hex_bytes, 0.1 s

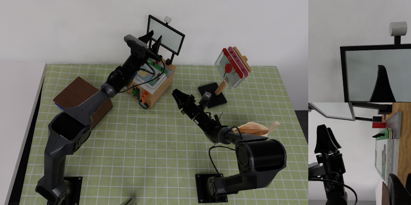R 143 668 375, -63 1 78, 1 100 0, 13. L 45 520 543, 55 -24 80, 82 -1 -57, 36. Camera 851, 7 90 44, 100 -7 0

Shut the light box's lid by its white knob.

800800800800800800DAB82B8038327F68677FFA30
